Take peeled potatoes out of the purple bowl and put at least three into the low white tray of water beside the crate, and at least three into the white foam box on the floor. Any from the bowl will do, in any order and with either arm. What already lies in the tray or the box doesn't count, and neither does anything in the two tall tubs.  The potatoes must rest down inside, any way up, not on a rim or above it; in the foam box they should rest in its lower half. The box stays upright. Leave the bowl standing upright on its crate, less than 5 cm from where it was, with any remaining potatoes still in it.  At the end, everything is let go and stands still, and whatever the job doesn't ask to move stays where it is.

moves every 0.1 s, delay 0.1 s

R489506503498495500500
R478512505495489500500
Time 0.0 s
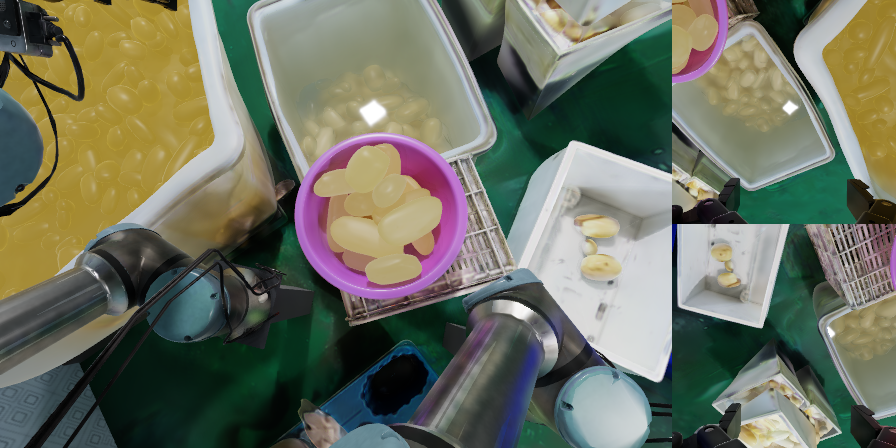C576 R606583301512588546402503520088 L430585341512588547402502521088

R458523510491479500500
R441532513487471500500
R424541517484463499500
R412547520481457499500
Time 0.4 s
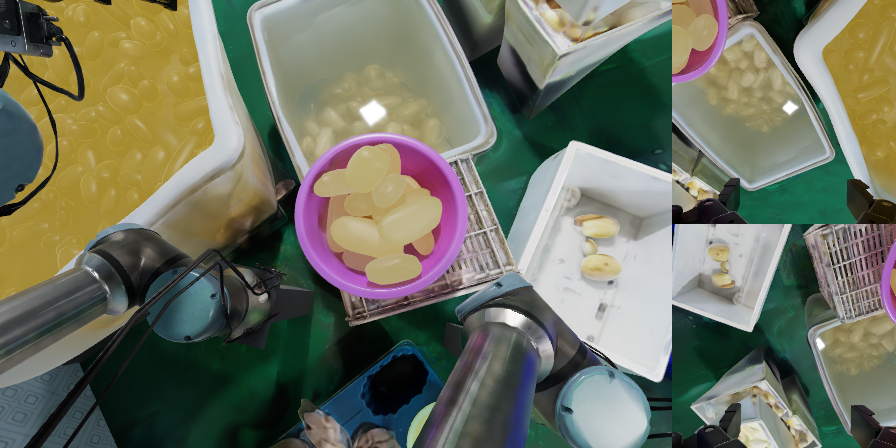C576 R595588303504591541400504502088 L430585341512588547402502521088

R403551521480453499500
R399554522479450499500
R396555522478449499500
R396555522478449499500
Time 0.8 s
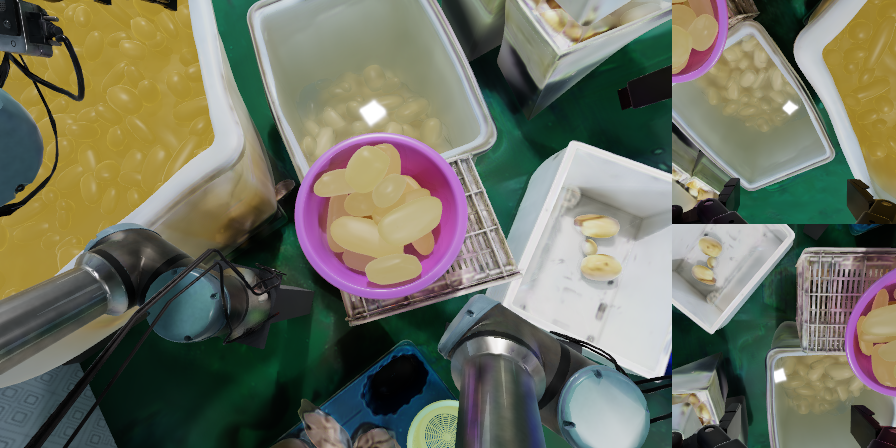C576 R572601308492597524407502463088 L430585341512588547402502521088

R395555522478448499500
R395555522478448499500
R395555522478448499500
R395555522478448499500
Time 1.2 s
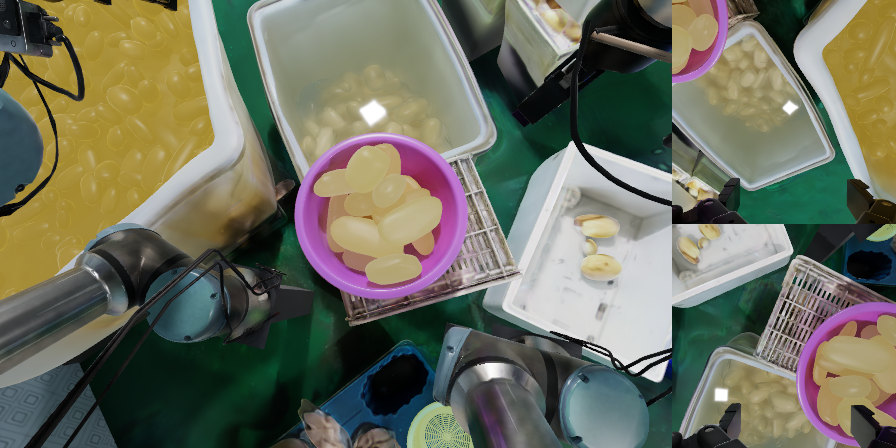C576 R548614314487599501431492428088 L430585341512588547402502521088

R396555522478449499500
R396555522478449499500
R397556521480451499500
R397558521481454499500
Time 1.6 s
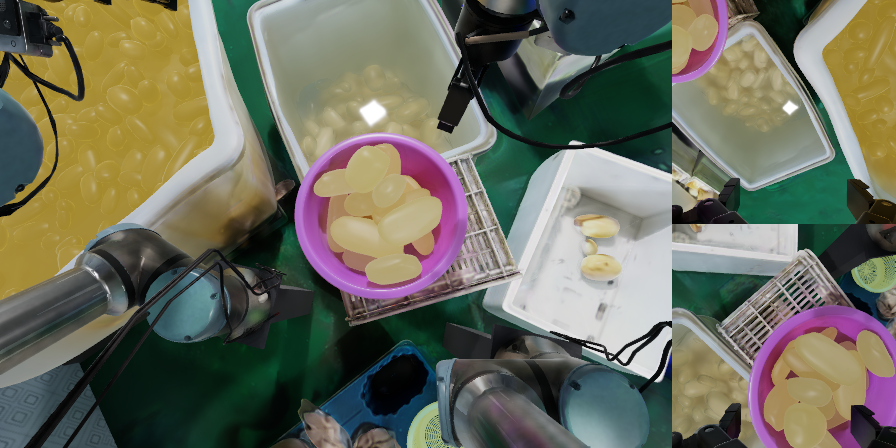C576 R523627319492597478466477409088 L430585341512588547402502521087

R401561519481454499500
R406565517480453499500
R424562511481455499500
R441559505481457499500
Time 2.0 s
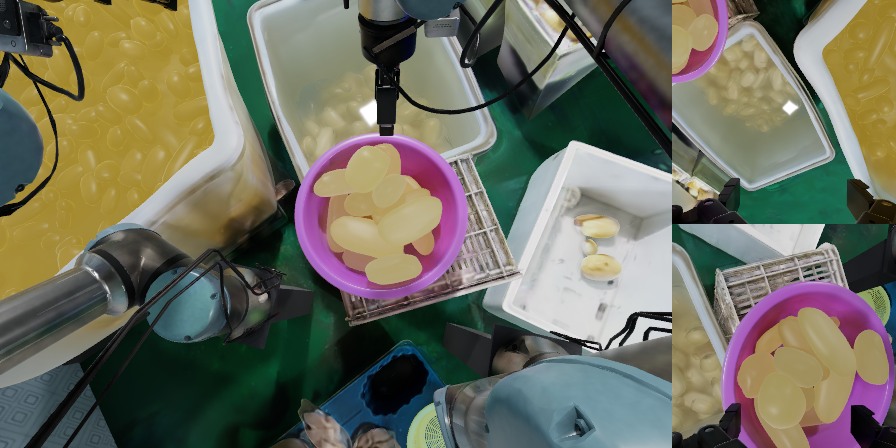C576 R500641324505593462502462407088 L430585341512588547402502521087

R462548500484464499500
R477538497487470499500
R488525497491479500500
R494516498494487500500
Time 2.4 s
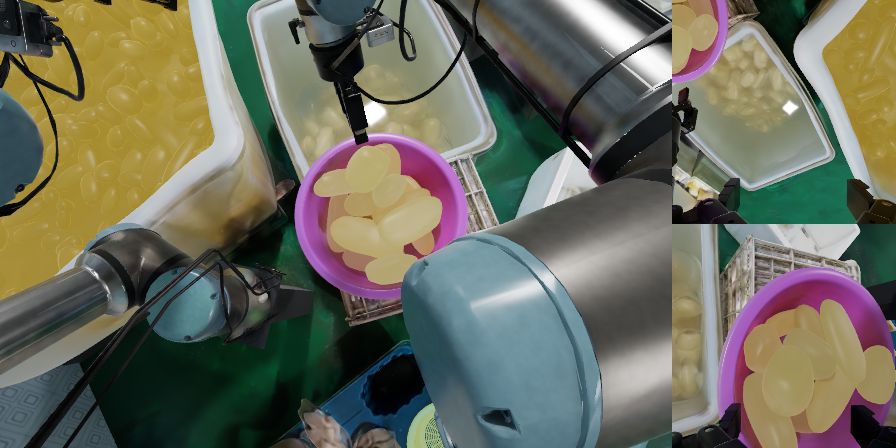C576 R491652324518587454528451417088 L430585341512588547402502521087

R497509499497493500500
R499504500498497500500
R499502500
hold
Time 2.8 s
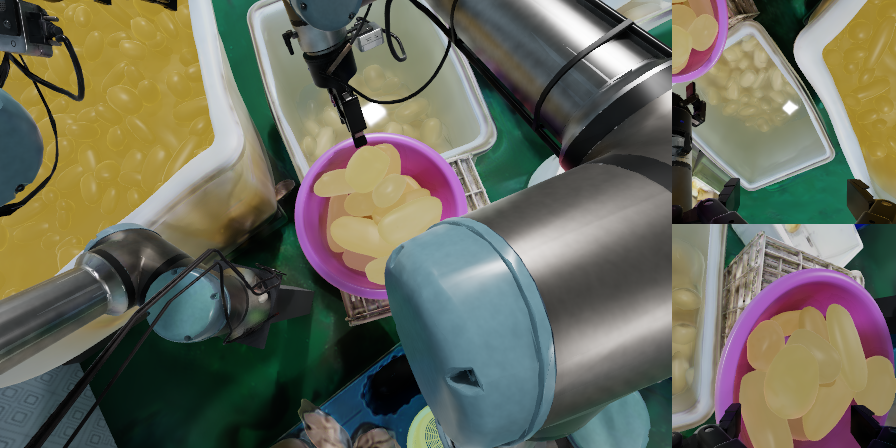C576 R490654324520586453533449421088 L430585341512588547402502521087

hold
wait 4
R501508495
R502516490
R504527483501499500500
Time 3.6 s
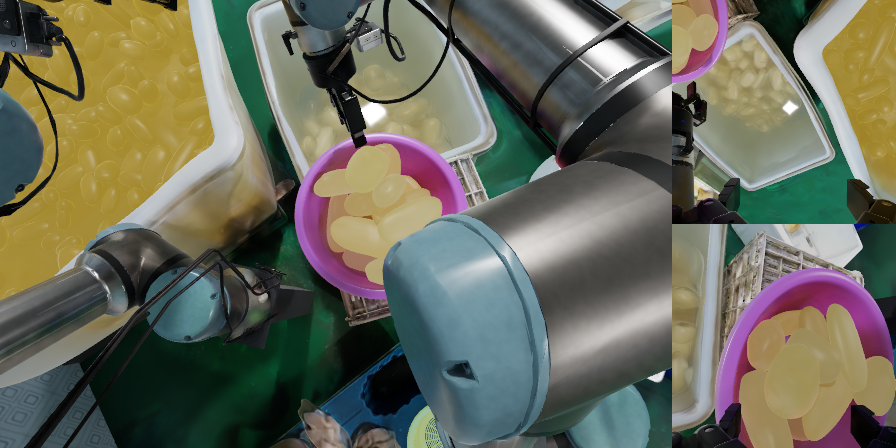C576 R490655323520586453533448421088 L430585341512588547402502521087

R505535477
R507540474
R508543473
R509541475
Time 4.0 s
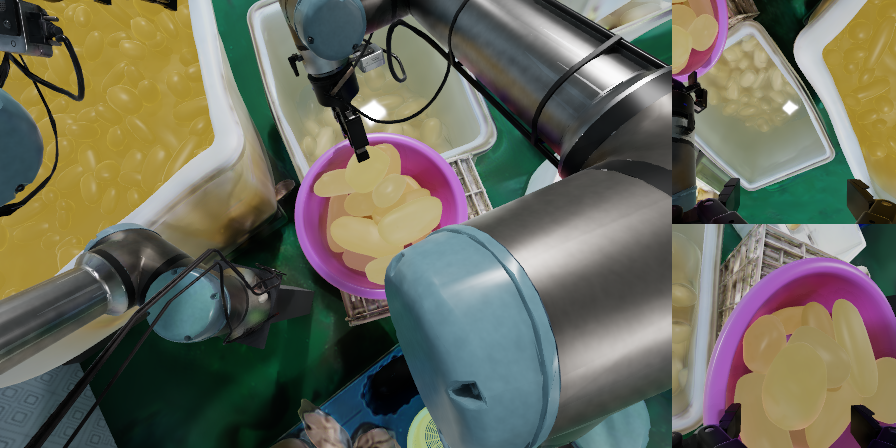C576 R491663319521586453533449421088 L430585341512588547402502521087

R509538477
R507530482
R506523486
R504515491
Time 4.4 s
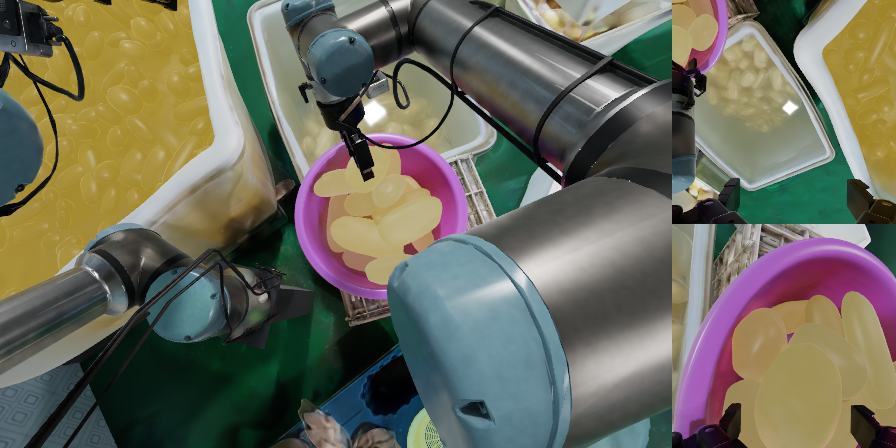C576 R493672313521586453533449421088 L430585341512588547402502521087

R503509494
R502504497500500500460
R501501499500500500460
R500499500500500500460
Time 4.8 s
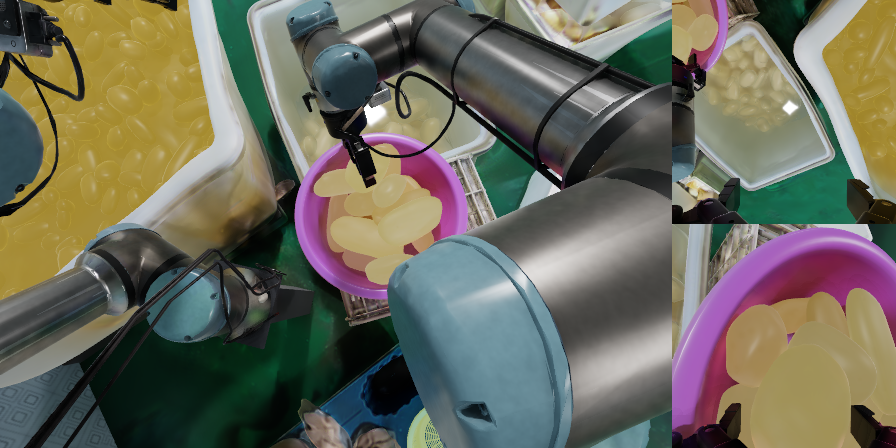C576 R494675311521586453533449421088 L430585341512588547402502521087

hold
R500499500500500500460
R500499501500500500460
R500499501500500500460
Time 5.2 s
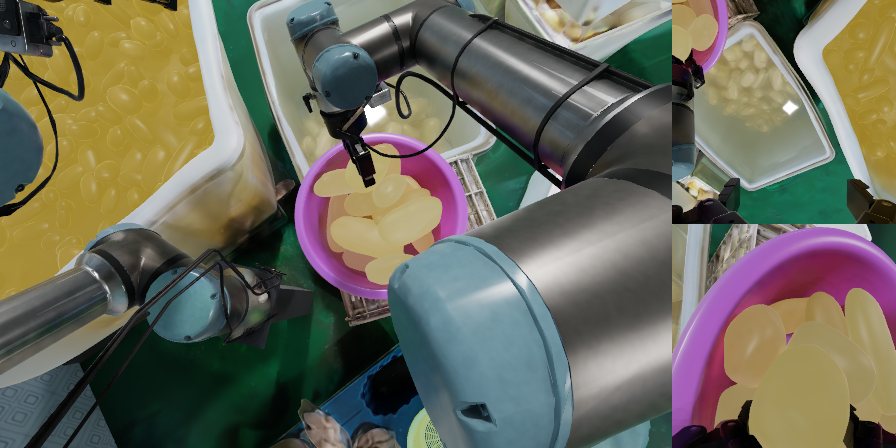C576 R494675311521586453533448421068 L430585341512588547402502521087

R499488504500500500460
R497477508
R497465509
R496456511
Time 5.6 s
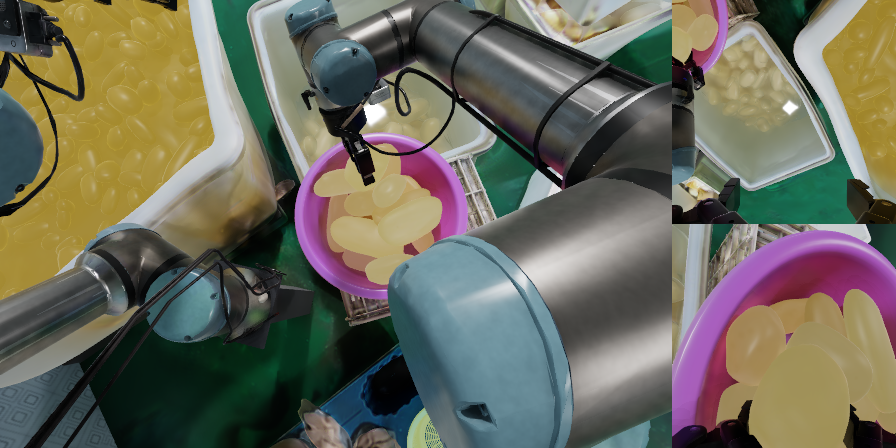C576 R494673312521586453533448421068 L430585341512588547402502521087

R502443508
R508434505
R531432502503505502490
R552434500506509504490
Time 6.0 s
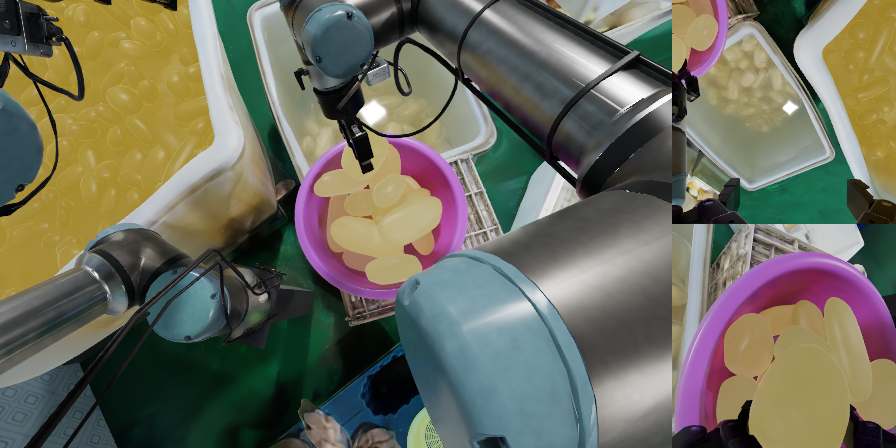C576 R494658314521586453533449421068 L430585341512588547402502521087

R575447498509514506490 L507504499499501501500
R592460496510517507490 L514507498499503502500
R603477495512519507490 L523513497498504503500
R609489495512520508490 L529517495497506504500
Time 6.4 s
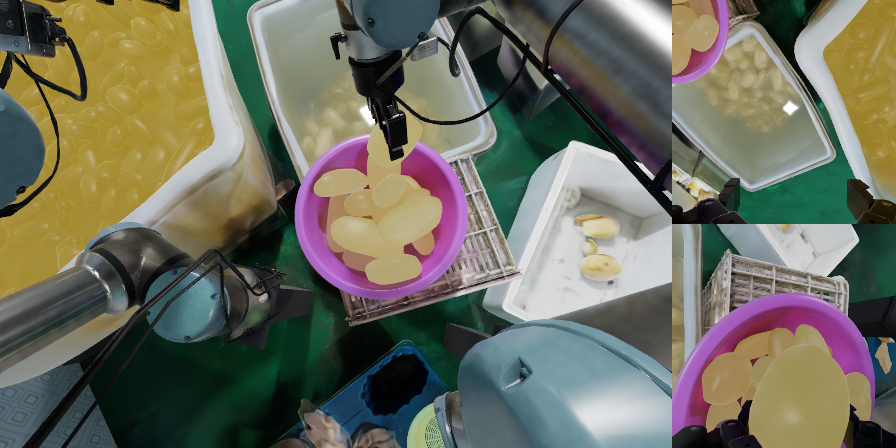C576 R513646315511590457526456414068 L432585341511588546403501523087

R611503495513521508490 L537522493497507505500
R611514495513521508490 L542525492496509506500
R609527495513521508490 L549530489496510507500
R607536495513521508490 L554533487495511508500
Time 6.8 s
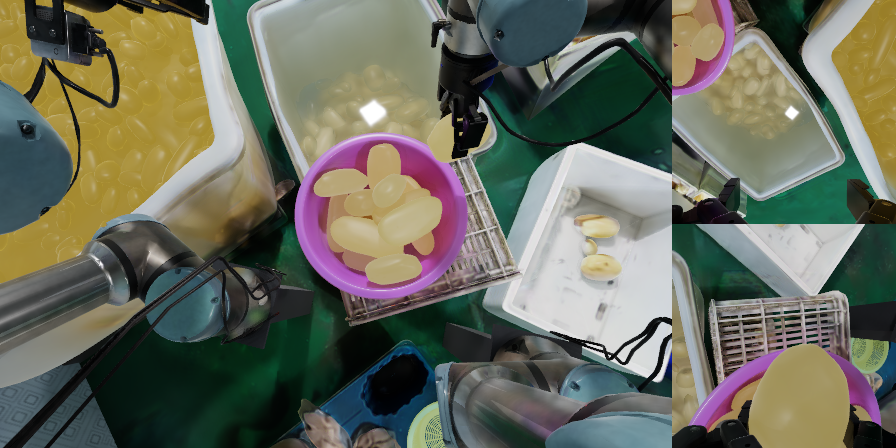C576 R539647314498594466513467407068 L441590339511590543404498529087

R603547495512521508490 L558535484495512509500
R600555495512520508490 L560537482495512509500
R595563495512519507490 L561538480494513509500
R591569495511519507490 L561538478494513509500
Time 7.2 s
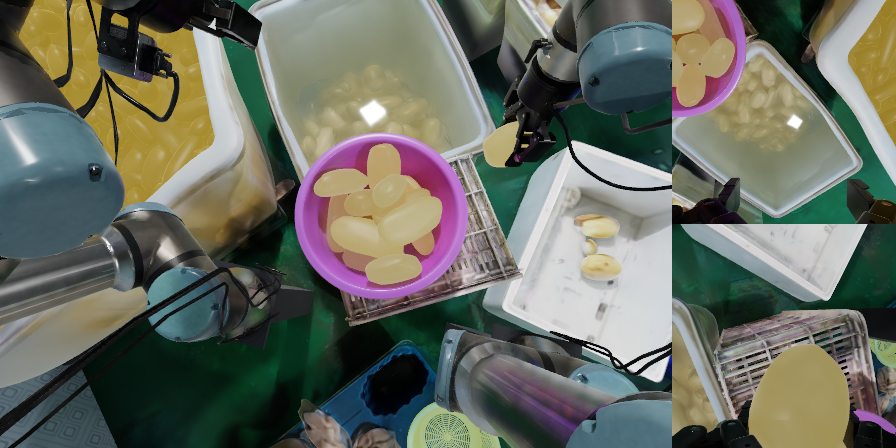C576 R564658314487597477498477403068 L455599336508592538408493538087

R587574495511518507490 L561539476494513509500
R583579495510517507490 L560539474494513510500
R580583495510517507490 L559539473495513510500
R577586496510517507490 L558539471495513510500
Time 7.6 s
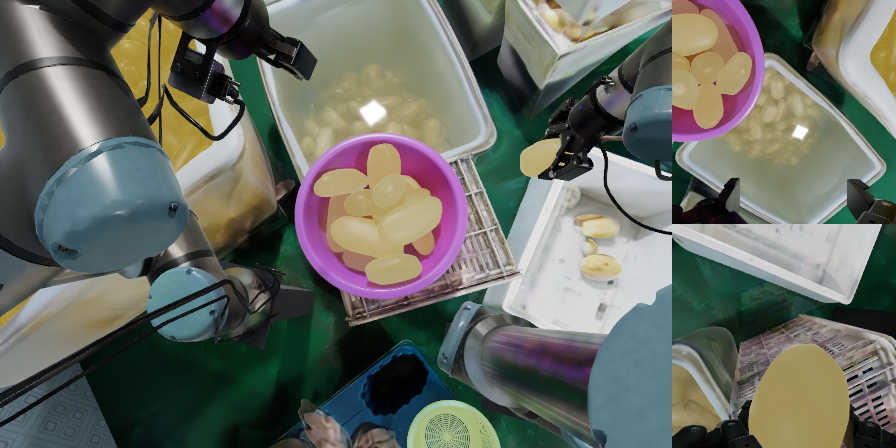C576 R585676314479597489485485402068 L469608330505594533413488548087

R575588496510517507490 L557539470495513509500
R574589496511518507490 L557539468495513509500
R573589496511518507490 L556539466495513509500
R573590496511518507490 L555539465494513509500
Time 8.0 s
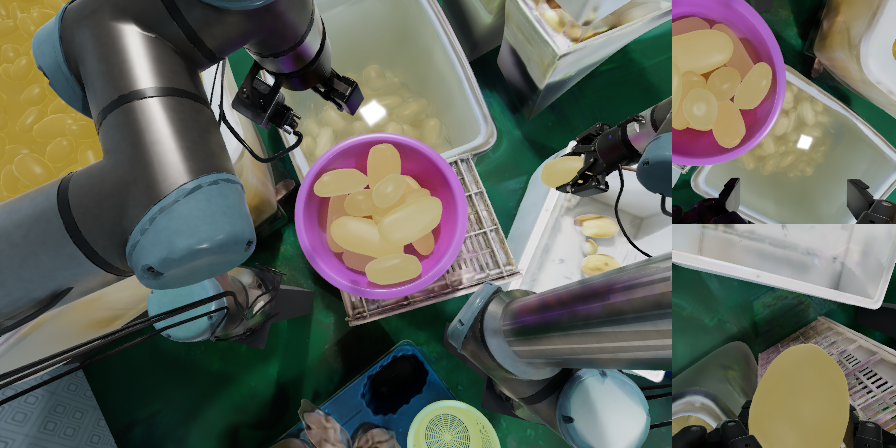C576 R604697314472596501471493404068 L483617323501596528420484558087

R572590496511518507490 L554538463494513509500
R572590496511518507490 L553538462494513509500
R573590496511518507490 L552538460494512509500
R573589497511518507490 L552538459495512509500
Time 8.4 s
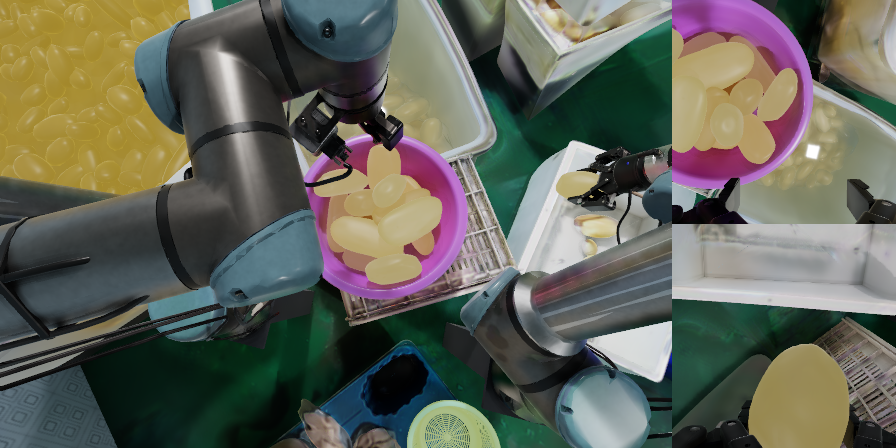C576 R619716313468594512459498409068 L495625316497597524427482566087

R572590497510517507490 L551537458495512508500
R571591497510517507490 L550537457495512508500
R567594497510517507490 L549538457495511508500
R564597497511517507490 L548539456495511507500
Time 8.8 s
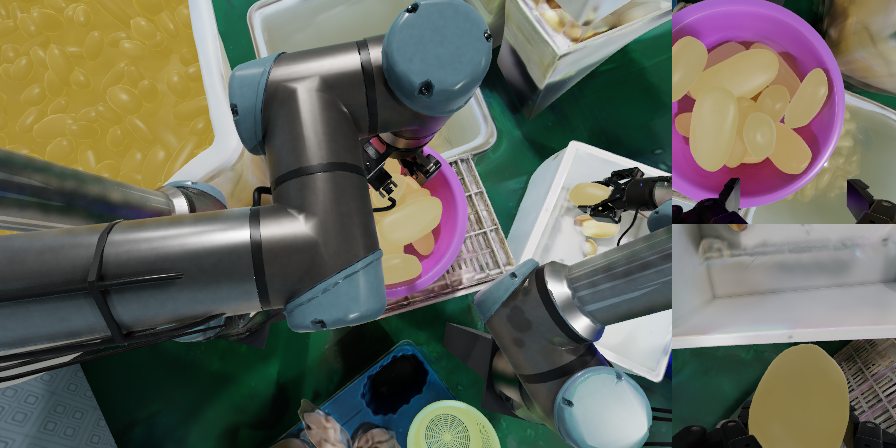C576 R639740313465590526445503417068 L508635305492598520437480575087

R557601497511517506490 L546540457495511507500
R552604497510517506490 L545542457495511507500
R544606498508513505490 L539542463495511508500
R537608498505509503490 L534542468495511508500
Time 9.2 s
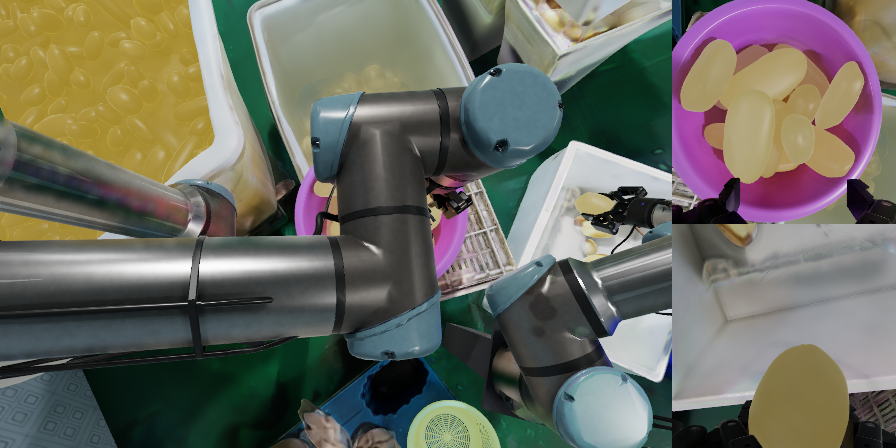C576 R653764313466585539434507425068 L519645295488598517445479581087

R527602498503505502490 L526540475496511507500
R519596498 L521538480496510507500
R511579498 L514534486496510506500
R506564499 L509530490496509506500
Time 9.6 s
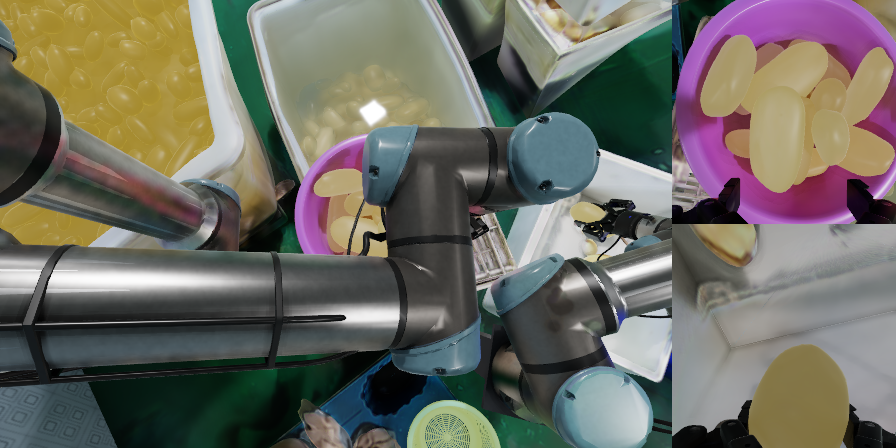C576 R659785313466584542431508428068 L525653290483597515453479585087

R502543499 L506522494497507504500
R500527499 L503514496498504503500
R499515499 L502508498
R499508499 L501504498
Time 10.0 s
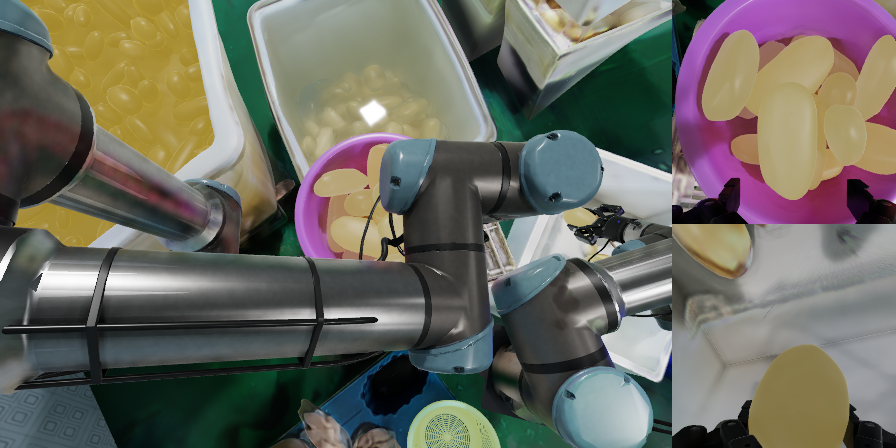C576 R661797313466584542430508429068 L526659288480597513458480589087

R499504500 L501502499
R499502500
hold
hold
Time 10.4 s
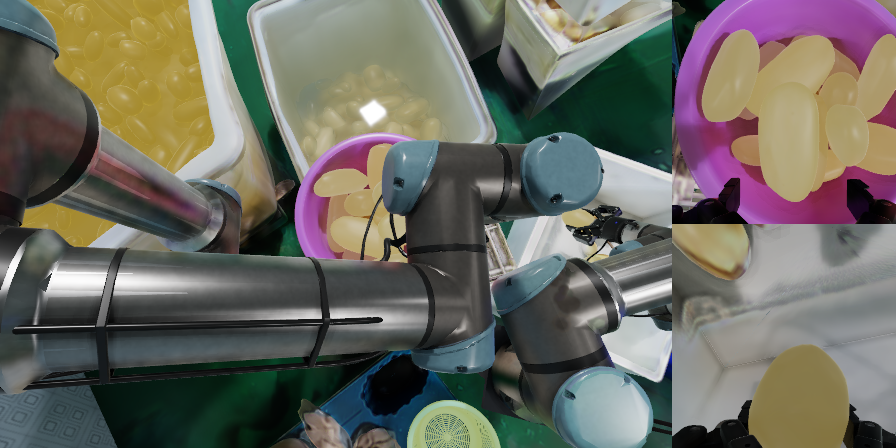C576 R660799313466584542430508429068 L526660288480597513459480589087

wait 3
R500508500 L497507501500501496500
R500518500 L493515501499501493500
R501535500 L490525502498502490500
R500548500 L487532503498502487500
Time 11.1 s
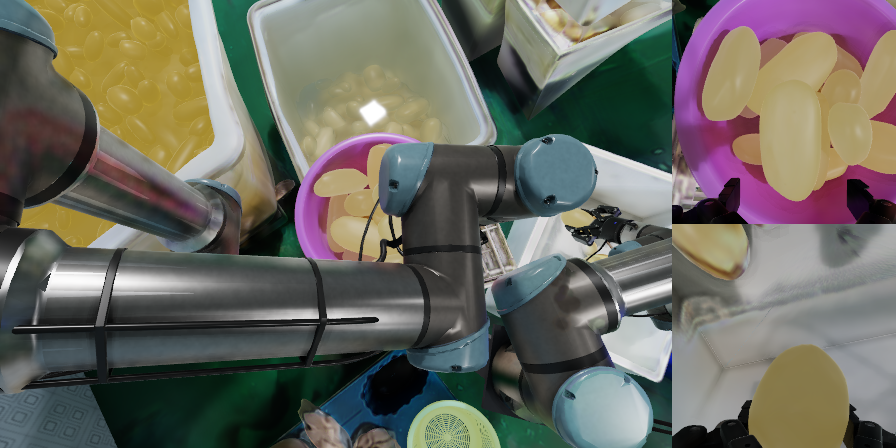C576 R660801313466584543430508429068 L526662287483598513459481589087

R500561499 L487537505498502488500
R500570499 L488541505498501490500
R500572499 L490542506499501493500
R499572499 L492542505499500496500
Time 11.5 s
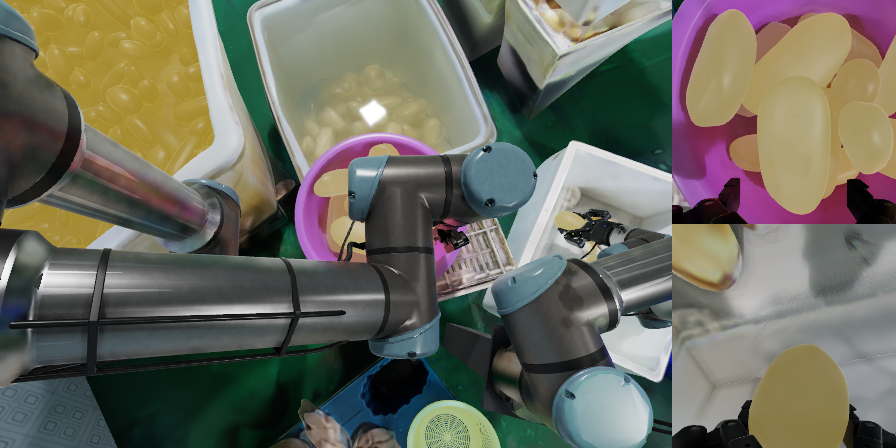C576 R661816313466584543430508429068 L524671288493599511459487590087

R499563499 L493539505
R499555499 L495535505
R499542499 L496528504
R499531499 L496522503
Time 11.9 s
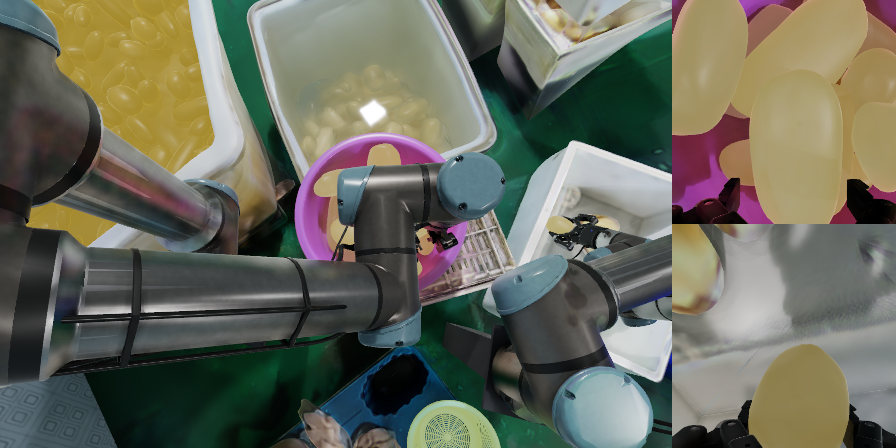C576 R661830312466584543430508429068 L523680289495599511459488590087

R499520500 L497515502
R499513500 L497510502
R499508500500500501521 L498506501500500500460
R499505500500500501521 L498503501500500500460
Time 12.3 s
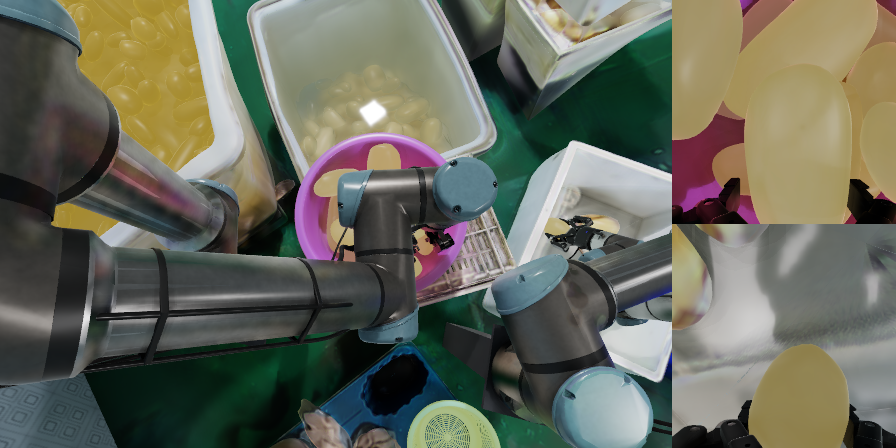C576 R661835312466584543430508429068 L522683290495599511459488590087

R499503500500500501521 L498502501500500500460
R499502500500500500521 L498501501
R500502499499500500517 L498501501500500500460
R499501499 L498501501500500500460
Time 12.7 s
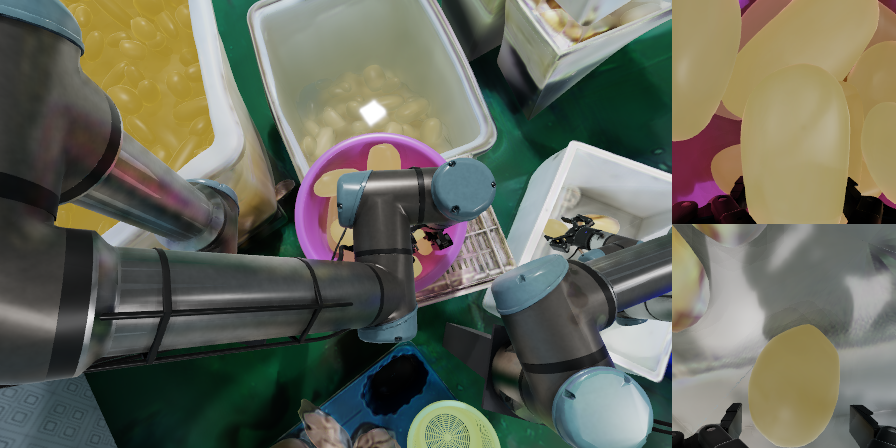C576 R660835312465584543430508429088 L522683290495599511459488590075

L498500501500500501460
L498500501500500501460
hold
hold
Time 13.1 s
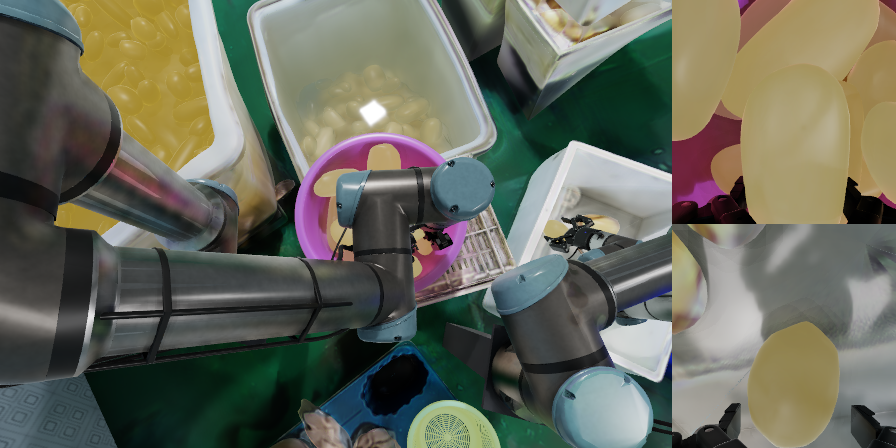C576 R660836312465584542430507429088 L522683290495599511459488590075

hold
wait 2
R504488499501499500500 L499491500
R506477497 L498483500500499501490
R507463496 L499472499
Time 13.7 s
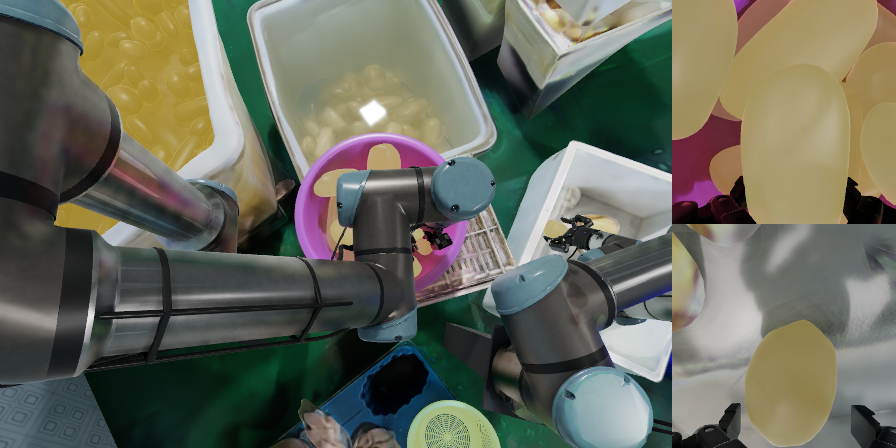C576 R660835312465584542430507428088 L522683290495599511459488590075

R508453494 L501464499
R506438495 L501455500
R505426496 L501449501
R503411497 L498443507500498500490
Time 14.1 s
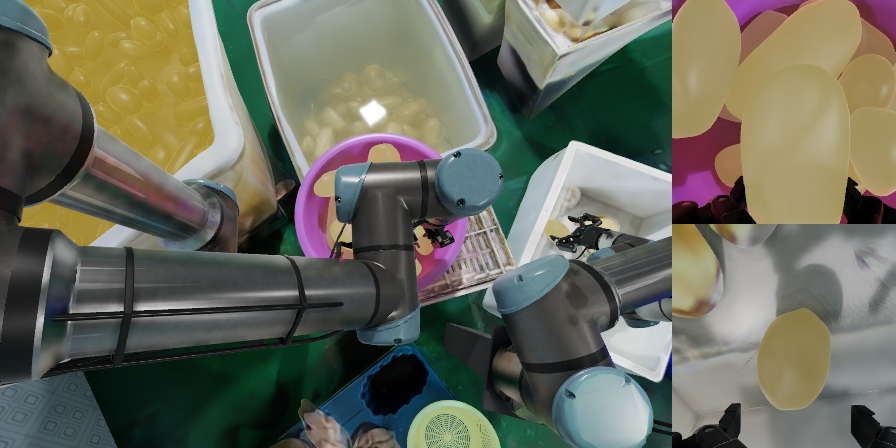C576 R662822311465584542431507428088 L521674290494599511459488590075

R502400498 L496439514500497499490
R498392500 L490439528499492499490
R494388502 L485441541498488499490
R488386506 L479451557497481499490
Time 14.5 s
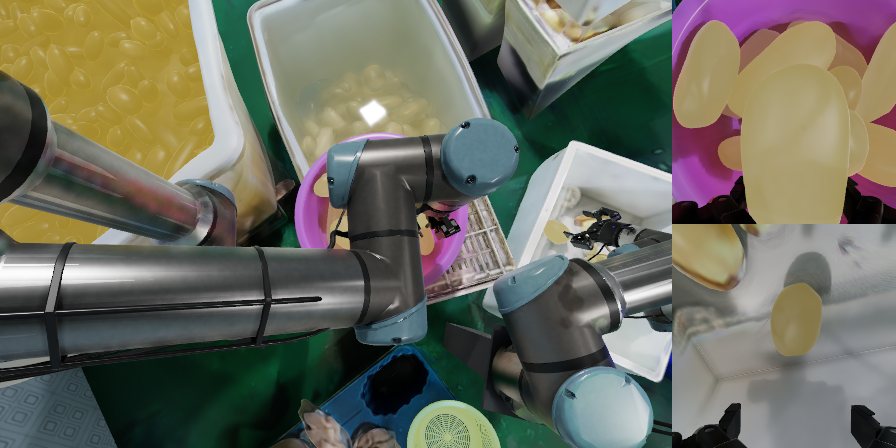C576 R662802311465584542431507428088 L520662293494599510456488589075

R483385509500501500500 L474461569496476499490
R476386512500505499500 L470475578496473498490
R472388515500509499500 L468486583496471498490
R466390518500513499500 L467498585495471498490
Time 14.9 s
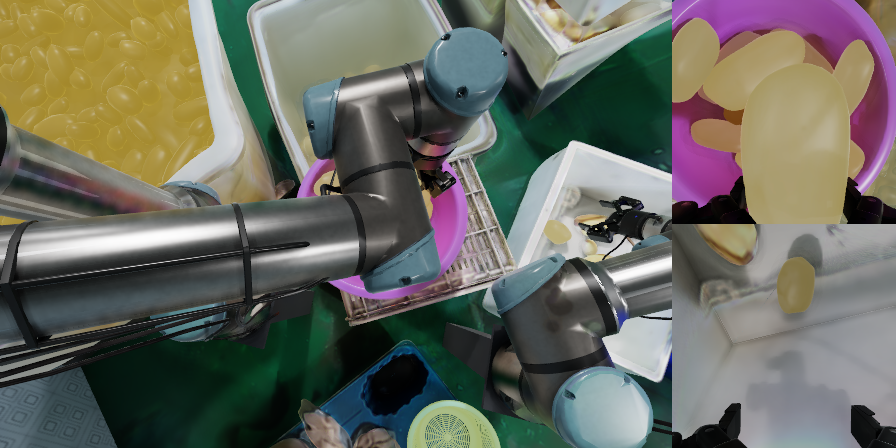C576 R659774313466584542430507429088 L514653308493600506441491580075

R461392521501515499500 L467507586495471498490
R456395524501516499500 L467516586495472498490
R452397526501516498500 L468522585496472498490
R449398528500516498500 L468529584496473498490
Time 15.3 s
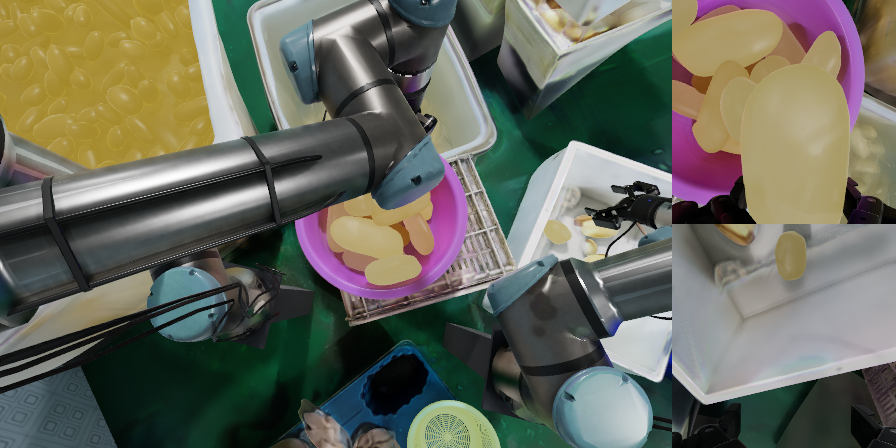C576 R648745318473584547421508439088 L505655331494600500421495562075

R447399528500516498500 L469534582496474499490
R445401528500516499500 L470540580496475499490
R443402526500516499500 L470544579496476499490
R439404523500517499500 L471548576497477499490
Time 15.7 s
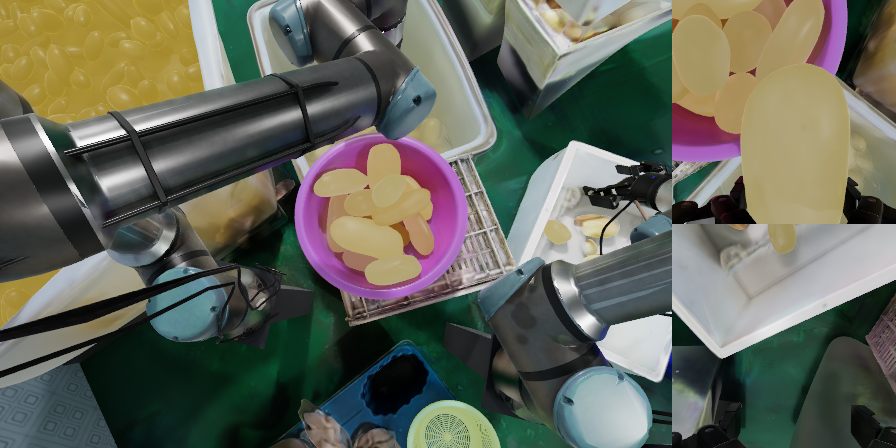C576 R636721325480585550414509450088 L498663350495600495410498544075

R435406520501517499500 L472551575497477499490
R429410515501517498500 L473555573497478499490
R425413511501518498500 L473557571497478498490
R419418506500518498500 L474560570497478498490
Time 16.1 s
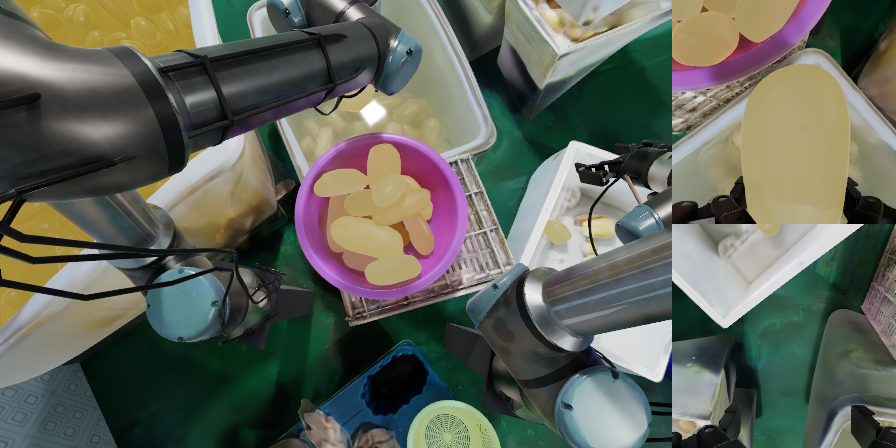C576 R620699330489585552408511462088 L491676368497600492403499526075

R415422501500519498500 L474561569497478498490
R411428495500519499500 L475563567497477499490
R407433490501519499500 L475564566496477499490
R403440484501518499500 L476566564496476499490
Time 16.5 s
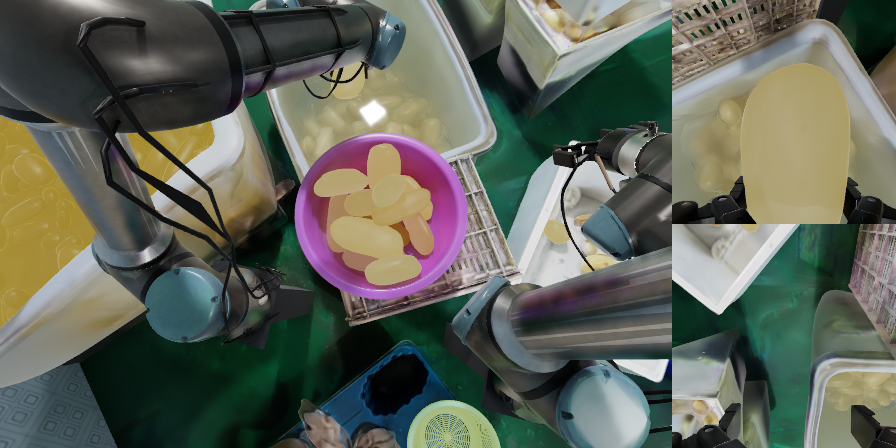C576 R599680330498585553403512477088 L485691384500599489400501508075

R401445479501518499500 L477568562496476499490
R398453474501518499500 L478571559496476499490
R397458470500518499500 L479574556496475499490
R396465465500518498500 L482578550497478499490
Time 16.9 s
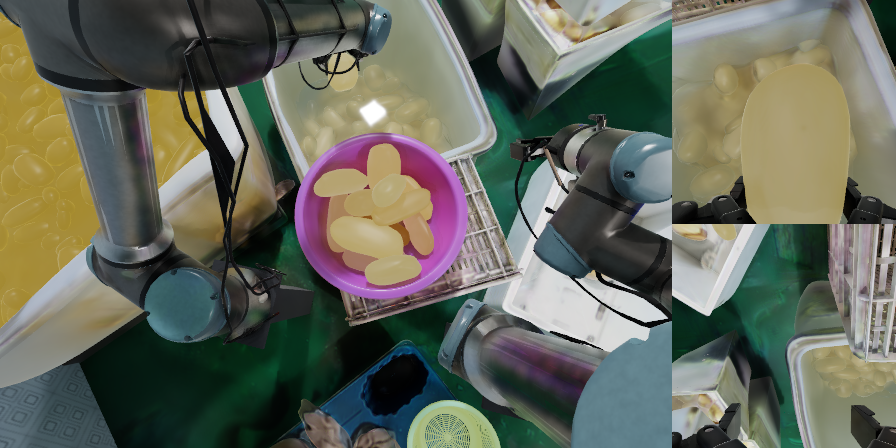C576 R575667325507585553401513492088 L479708399504599485401502488075

R395470462500517498500 L483582546497480499490
R395474460501517498500 L486585539498486499490
R395477458501516498500 L488588534499490499490
R395478457501516498500 L490589527500494499490
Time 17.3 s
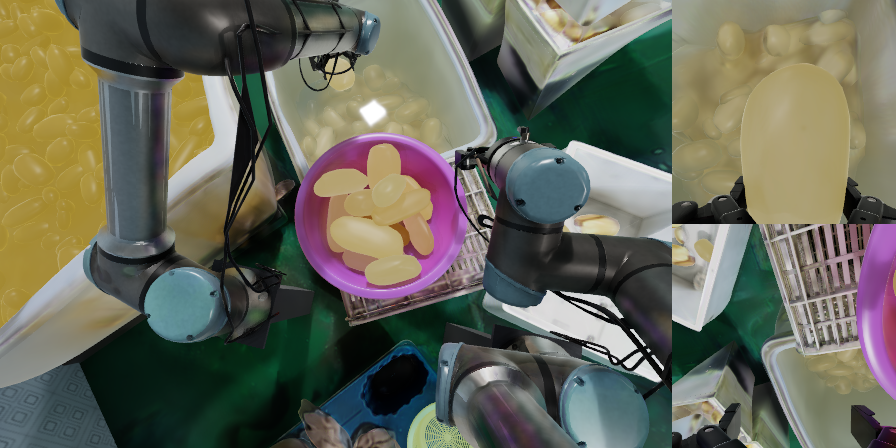C576 R550661316516585550401514506088 L475728409507598484404502473075

R395479456501515498500 L492590522500497499490
R395481457501515498500 L494588517
R394484457501514498500 L496586513
R402492461501514498500 L498578508
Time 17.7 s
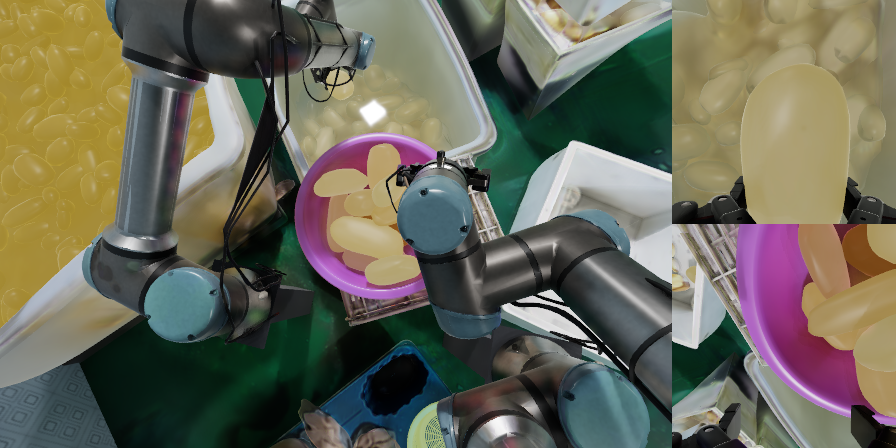C576 R525656306523585548403516519088 L473749414508598484405503470075

R409500465501515498500 L499571505
R431511476501515498500 L500558503
R451520485501515498500 L500547502
R470518492501511499500 L500532502
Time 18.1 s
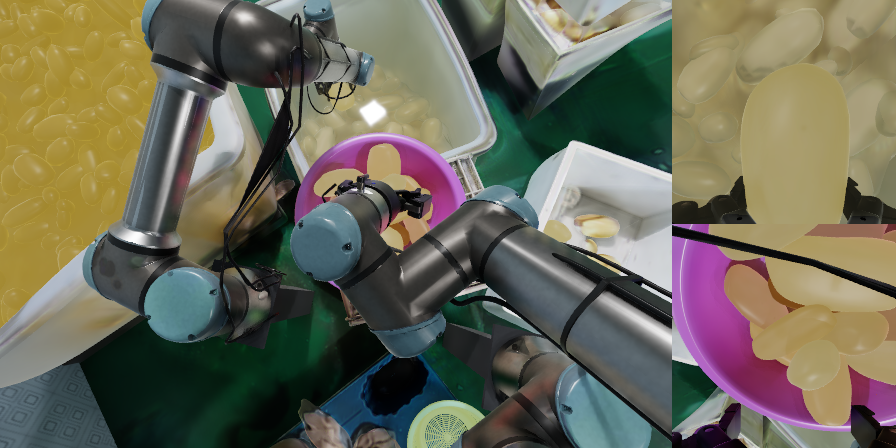C576 R506656298529584545406517529088 L473764415508598484405503470075

R484514497500507499500 L500520502
R492509499500504500500 L500510502
R496505500 L501505501
R498503500 L501502501
